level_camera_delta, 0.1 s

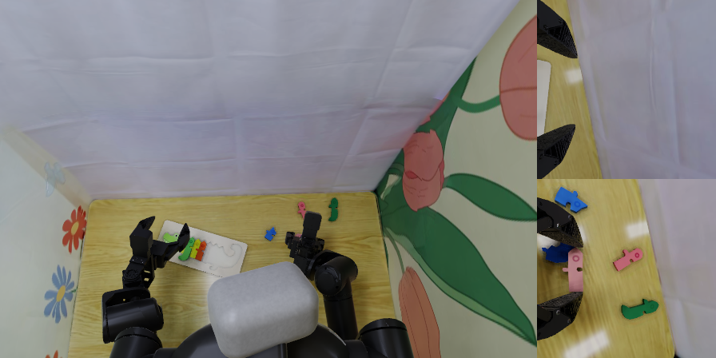R 139 1250 291, 12 87 48, 97 -1 -22, 66. L -276 1107 310, 18 52 84, 98 1 -21, 92. Camera 1280, 1 93 37, 100 -1 0

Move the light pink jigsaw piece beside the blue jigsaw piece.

R448499530500499501489 L532515507500501499494
